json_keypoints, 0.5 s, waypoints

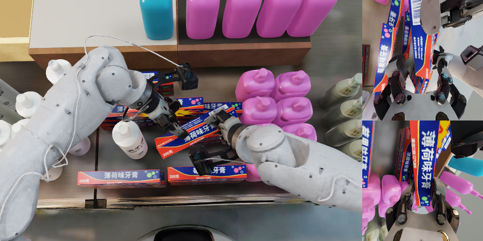R 465 -84 268, 47 36 -81, 69 42 59, 38. L 461 10 291, -24 -57 -78, -84 -28 47, 75. Camera 242 12 1127, 26 -1 -97, -3 -100 0
{"right": {"points": [408.4, -127.2, 364.9, 445.2, -96.5, 251.2, 485.1, -72.3, 285.4]}, "left": {"points": [490.5, 79.1, 385.1, 421.8, -3.1, 313.2, 501.2, 23.9, 269.0]}}

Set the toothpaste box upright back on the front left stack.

{"right": {"points": [470.2, -133.5, 342.0, 459.4, -109.2, 223.2, 498.2, -100.4, 228.3]}, "left": {"points": [552.1, 142.8, 398.1, 514.3, 102.5, 281.5, 607.9, 117.2, 284.6]}}
